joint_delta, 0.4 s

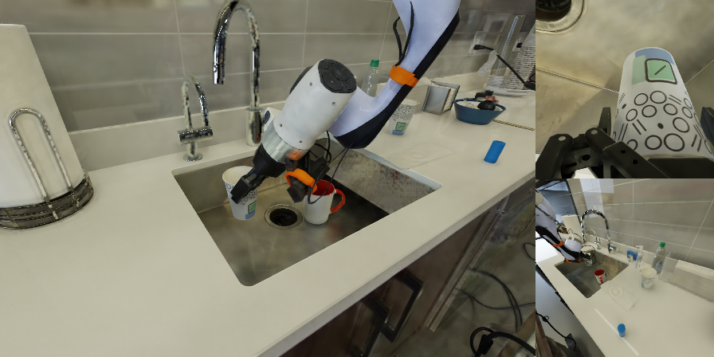R joints 23 40 4 -108 -101 177 98, 571 375 -18, 50 22 -84, -45 89 -3, 78. Camera 96 600 336, 73 -44 -52, -50 -86 2

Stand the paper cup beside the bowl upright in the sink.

R462618550597330482645499
